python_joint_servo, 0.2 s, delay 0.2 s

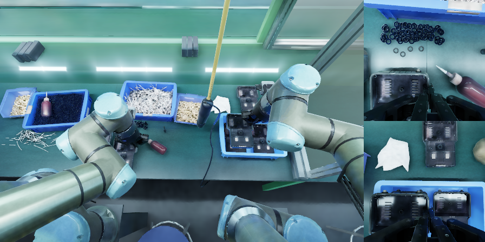R joints 73 -105 137 -130 -88 -195, 378 -267 116, 13 0 -99, -2 -100 0, 3. L joints 46 -100 146 -135 -90 -224, 306 195 40, 0 0 -100, 1 -100 0, 3. Camera 65 -3 753, 44 1 -90, 2 -100 -1
right.servo_j([1.279, -1.836, 2.398, -2.269, -1.529, -3.403])
right.gripper.move(0.003)
left.servo_j([0.800, -1.748, 2.541, -2.365, -1.572, -3.906])
left.gripper.move(0.003)

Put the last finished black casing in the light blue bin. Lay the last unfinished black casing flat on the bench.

right.servo_j([1.279, -1.835, 2.396, -2.270, -1.527, -3.402])
right.gripper.move(0.000)
left.servo_j([0.799, -1.712, 2.557, -2.416, -1.573, -3.906])
left.gripper.move(0.000)
